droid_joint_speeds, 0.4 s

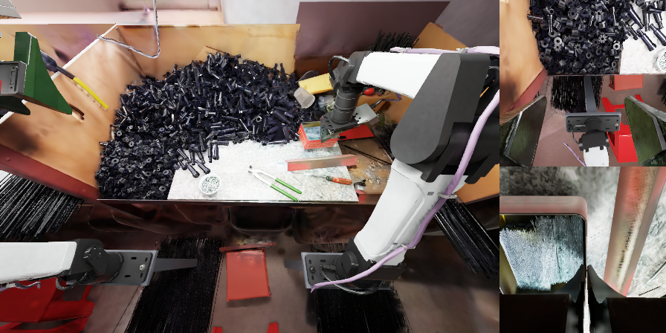R joints -2 121 99 -67 13 80, 403 -329 67, 1 -23 -97, -99 -13 2, 2. L joints 10 85 110 -88 6 10, 272 348 309, 46 -3 -89, -2 -100 2, 87. Camera 20 -63 505, 52 1 -86, 1 -100 -1

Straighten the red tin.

[-0.02, 0.04, 0.01, 0.02, 0.00, -0.01, 1.00, 0.00, 0.00, 0.00, 0.00, 0.00, 0.00, 0.00]
